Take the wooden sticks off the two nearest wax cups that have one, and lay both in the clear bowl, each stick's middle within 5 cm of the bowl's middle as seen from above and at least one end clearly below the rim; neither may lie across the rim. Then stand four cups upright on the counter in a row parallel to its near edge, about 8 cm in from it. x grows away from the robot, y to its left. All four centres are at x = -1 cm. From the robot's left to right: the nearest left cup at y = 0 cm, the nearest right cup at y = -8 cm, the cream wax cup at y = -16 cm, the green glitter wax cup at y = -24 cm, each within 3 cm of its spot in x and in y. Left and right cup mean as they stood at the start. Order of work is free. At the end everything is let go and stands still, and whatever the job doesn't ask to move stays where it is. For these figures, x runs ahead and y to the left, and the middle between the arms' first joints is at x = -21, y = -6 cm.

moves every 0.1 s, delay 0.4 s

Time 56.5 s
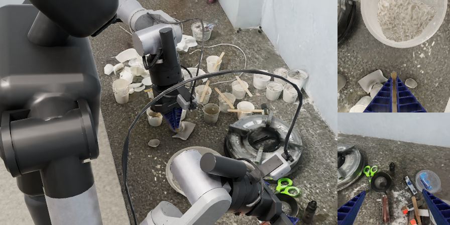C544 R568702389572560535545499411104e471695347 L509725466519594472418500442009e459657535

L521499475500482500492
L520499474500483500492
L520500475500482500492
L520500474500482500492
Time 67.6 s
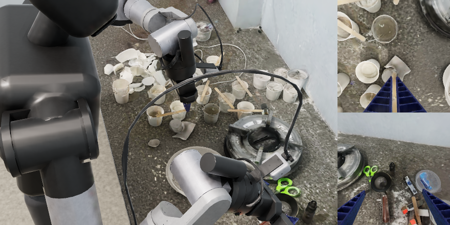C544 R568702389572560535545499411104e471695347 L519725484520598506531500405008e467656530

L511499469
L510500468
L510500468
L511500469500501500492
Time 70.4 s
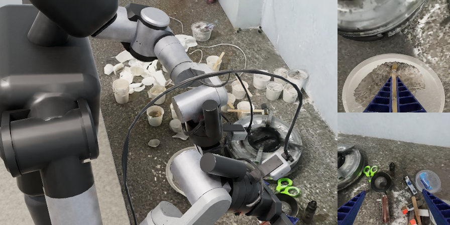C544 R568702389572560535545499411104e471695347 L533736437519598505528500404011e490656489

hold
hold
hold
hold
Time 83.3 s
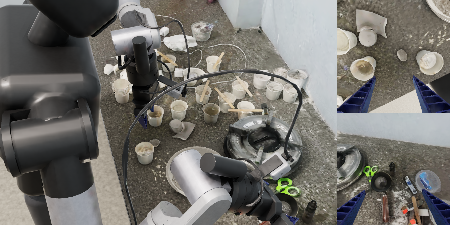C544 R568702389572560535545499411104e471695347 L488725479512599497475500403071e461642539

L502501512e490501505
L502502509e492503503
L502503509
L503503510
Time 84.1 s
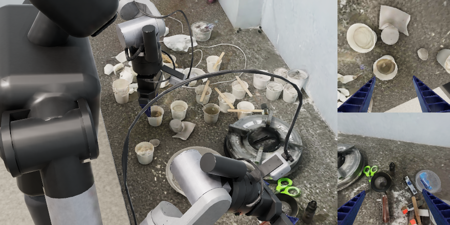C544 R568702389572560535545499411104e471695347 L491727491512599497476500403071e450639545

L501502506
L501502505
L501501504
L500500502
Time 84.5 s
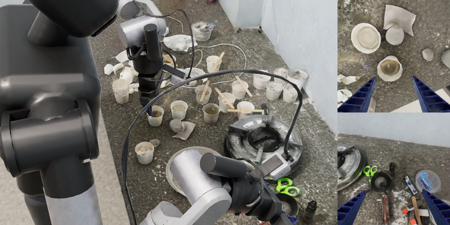C544 R568702389572560535545499411104e471695347 L491727494512599497476500403071e449639545

hold
hold
hold
L500510501
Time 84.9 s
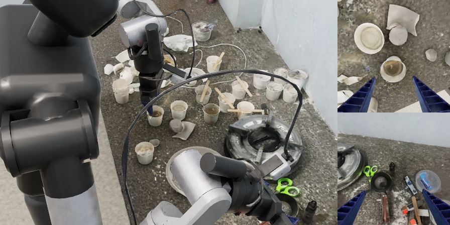C544 R568702389572560535545499411104e471695347 L492728495512599497476500403071e448639545

L500520500
L498522499
L499518499
L500510500500499500470
L500503500500499500470
L501500499500500500482
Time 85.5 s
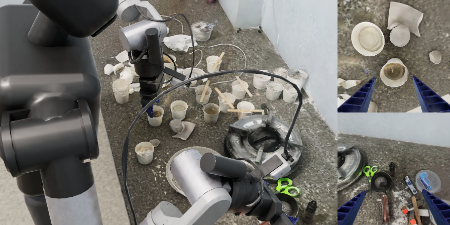C544 R568702389572560535545499411104e471695347 L492733495512599497476500403071e448641545

L500500499500500500487
L500500499500500500487
L500500499500500500487
L500490499
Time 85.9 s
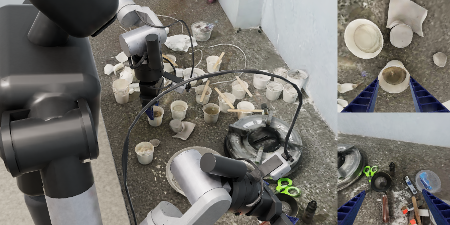C544 R568702389572560535545499411104e471695347 L492736496512599497477500403056e449643545

L500480499
L504467500
L504460500
L504474500
L503491500e498500501
Le498504500
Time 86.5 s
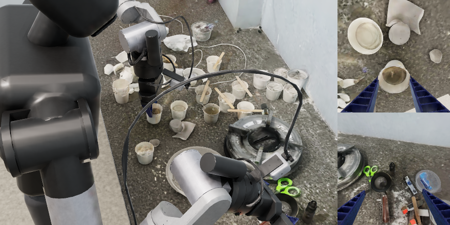C544 R568702389572560535545499411104e471695347 L491731495511599497477500403056e448641545

hold
hold
hold
hold
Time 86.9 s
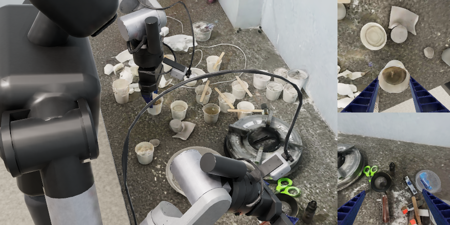C544 R568702389572560535545499411104e471695347 L491723496512599498477500403056e448636546

hold
L500494490
L500488481
L501487472
L501489469
L500493467
L501495467
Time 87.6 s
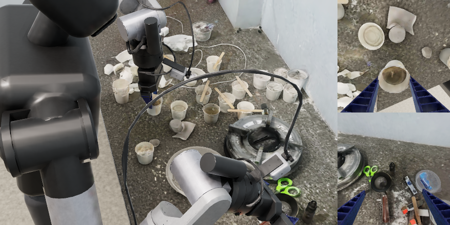C544 R568702389572560535545499411104e471695347 L491722493511599498477500403056e449637545

L500498467
L500499467
L500500468
L501499468
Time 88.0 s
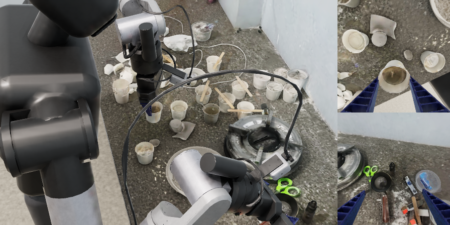C544 R568702389572560535545499411104e471695347 L491718478512599497477500403056e461641539

L501499468
L501500468
L500500468
L500500468
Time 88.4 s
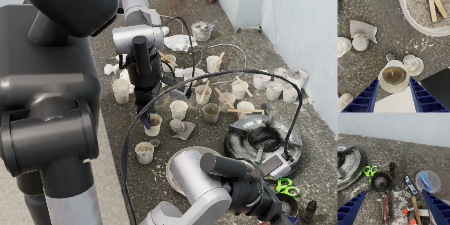C544 R568702389572560535545499411104e471695347 L490718465512599497477500403056e473646529

L501500468e521493469
L501502468e519490469
L501509472
L500515474
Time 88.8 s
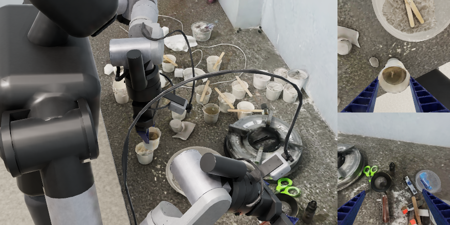C544 R568702389572560535545499411104e471695347 L490718451512599497477500403056e482648516

L500521485
L501523495
L499522501
L499518500e499504499
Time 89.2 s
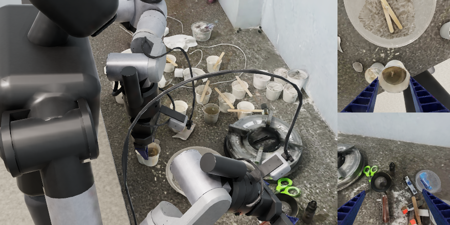C544 R568702389572560535545499411104e471695347 L490720440512599497476500403056e488648506

L499514500e500502500
L501511501
L501509500
L499508501
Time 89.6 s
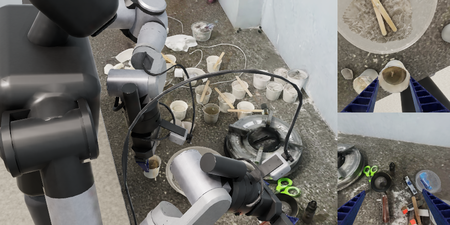C544 R568702389572560535545499411104e471695347 L490730437512599497476500403056e488652502

L499506500
L500506500
L500506500
L500506501
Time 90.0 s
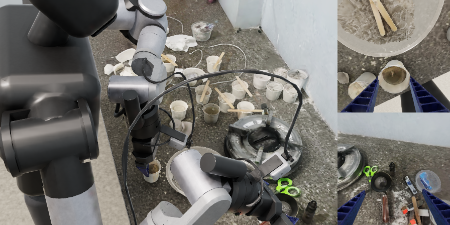C544 R568702389572560535545499411104e471695347 L490733437512599497477500403056e488654502

L500504500
L500503500
L500502500500500500517
L500501501500500500517
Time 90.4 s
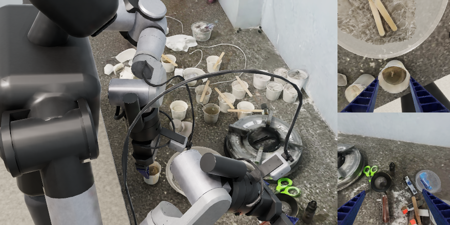C544 R568702389572560535545499411104e471695347 L490735437512599497477500403056e487655502

L500500501500500500512
hold
hold
hold
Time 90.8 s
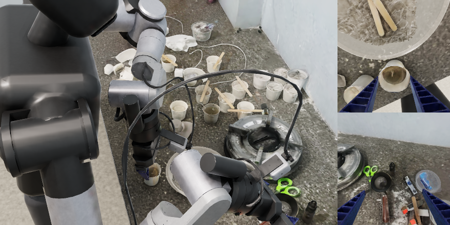C544 R568702389572560535545499411104e471695347 L490736437512599497477500403070e487655502

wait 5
L500489500500501500500
L500477501500502500500
L506473509499505499500
L509475518499508498500
L510484526499508498500
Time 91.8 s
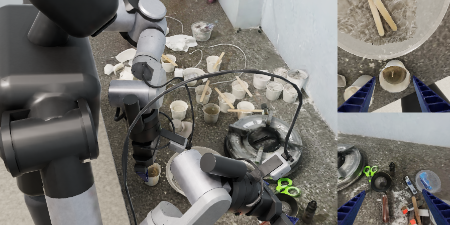C544 R568702389572560535545499411104e471695347 L489735437511599498476500403071e487654503

L510491529498508498500
L510497532499507498500
L510499531499507499500
L510500531499507499500e477498531
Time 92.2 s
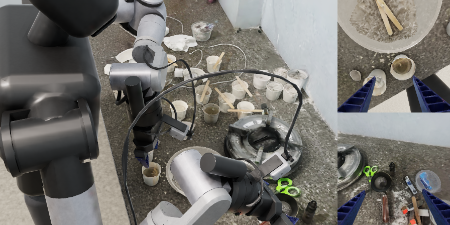C544 R568702389572560535545499411104e471695347 L492726443512599496468500405071e486648509

L510500532499507499500e475498529
L509500531499507499500
L510500532499506498500
L511500532499507498500
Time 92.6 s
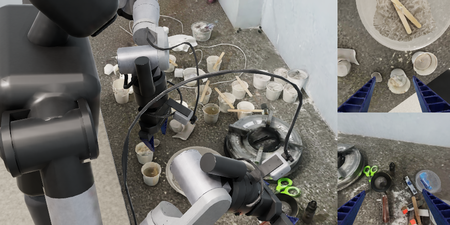C544 R568702389572560535545499411104e471695347 L496725456514599493457499410071e479644522

L510500533499507499500
L511500533499506499500
L511500533499506499500
L511500533499507499500
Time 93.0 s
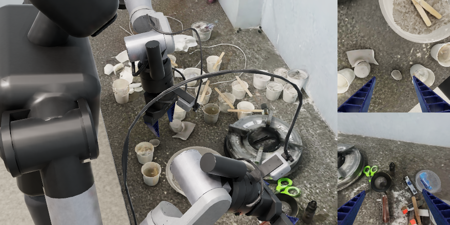C544 R568702389572560535545499411104e471695347 L501725471515598489445499417071e467641534

L512500533499506498500e479498511
L507501520e488502506
L505502516499502500500
L506502518499505500500
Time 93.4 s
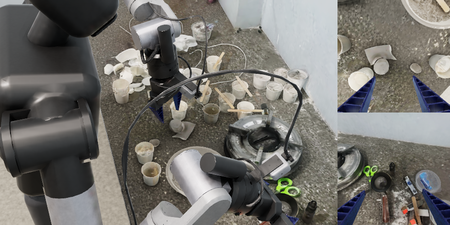C544 R568702389572560535545499411104e471695347 L505725484515598486435499424071e459637541

L508501522500503499500
L505501512
L504503509500502499505
L503504508500503499505
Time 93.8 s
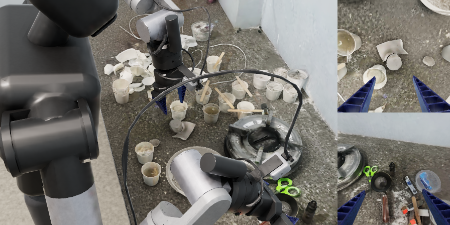C544 R568702389572560535545499411104e471695347 L507725491515597484430499428071e454636543

L503504510
L502503507499501500500
L502503507
L502503506500501500500
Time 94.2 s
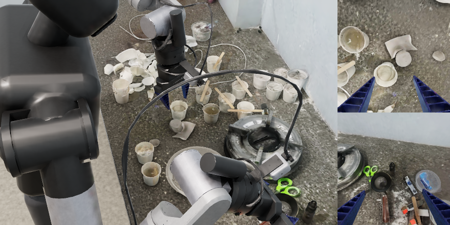C544 R568702389572560535545499411104e471695347 L510726496516597483427500431074e452636544

L502502505
L501502504
L501503505500501500500
L500502504
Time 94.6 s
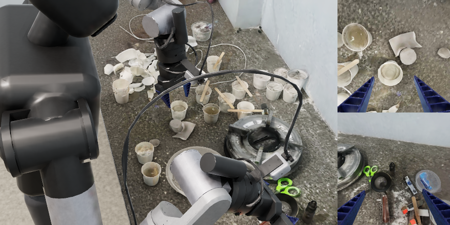C544 R568702389572560535545499411104e471695347 L511727499516597482426500433075e450636545

L500501502
hold
hold
hold
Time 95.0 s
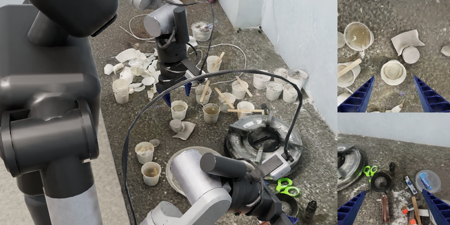C544 R568702389572560535545499411104e471695347 L511728501516597482425500434075e450636545

L499510500
L499520500
L497523499
L499519499
L500510500500500500466
L500503500500500500466
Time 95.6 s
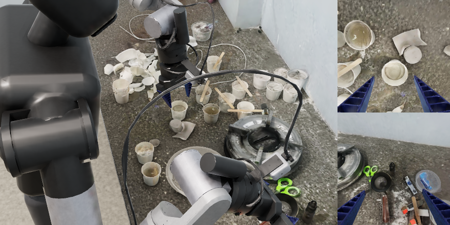C544 R568702389572560535545499411104e471695347 L511732502516597482425500434075e450638545

L500500500500500500479
L500500500500500500486
L500500500500500500486
L500500500500500500486
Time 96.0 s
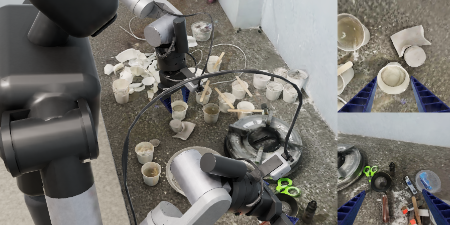C544 R568702389572560535545499411104e471695347 L511736501516597482425500434056e451640544

L500490500
L500480500
L503467500
L503460499
L504474500
L503491500
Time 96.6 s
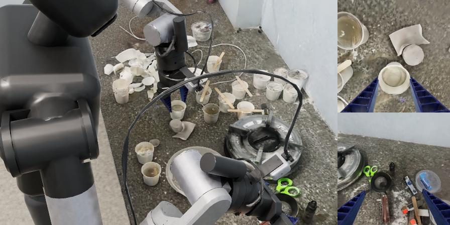C544 R568702389572560535545499411104e471695347 L510734501515597482425499434056e451639544

hold
hold
L498493491
L496487481
